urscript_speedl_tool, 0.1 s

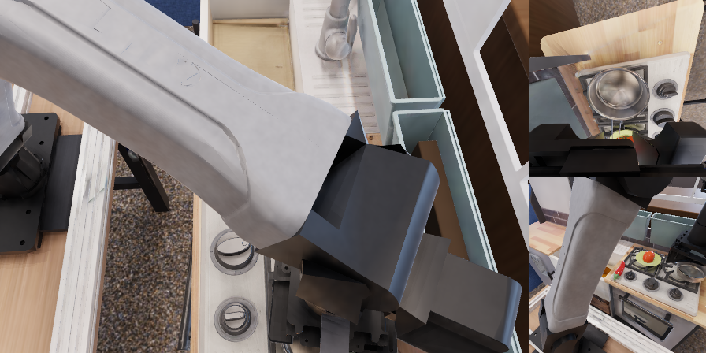R 70 439 132, 8 99 8, -99 7 12, 54. Camera 506, 0 89 45, 100 0 0

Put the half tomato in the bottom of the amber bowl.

speedl(in_tool([-0.031, 0.011, -0.010, 0.09, 0.12, -0.71]), a=5)
rq_move(71)
